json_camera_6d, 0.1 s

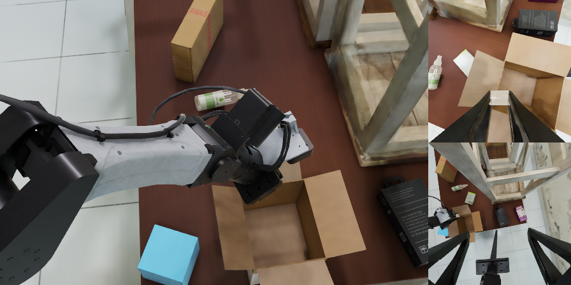R 365 -59 439, 2 3 100, 100 1 -2, 98. L 93 56 744, 47 22 85, 43 79 -44, 28. Camera 850, -1 -51 -86
{"right": {"position": [0.365, -0.059, 0.439], "rotation": [0.010, -0.999, 0.031, 1.000, 0.010, -0.024], "gripper": 0.098}, "left": {"position": [0.093, 0.056, 0.744], "rotation": [0.769, -0.574, -0.281, 0.429, 0.790, -0.438], "gripper": 0.028}}

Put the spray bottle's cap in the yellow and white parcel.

{"right": {"position": [0.365, -0.059, 0.439], "rotation": [0.011, -0.999, 0.030, 1.000, 0.010, -0.023], "gripper": 0.098}, "left": {"position": [0.117, 0.068, 0.709], "rotation": [0.795, -0.504, -0.338, 0.319, 0.821, -0.473], "gripper": 0.023}}
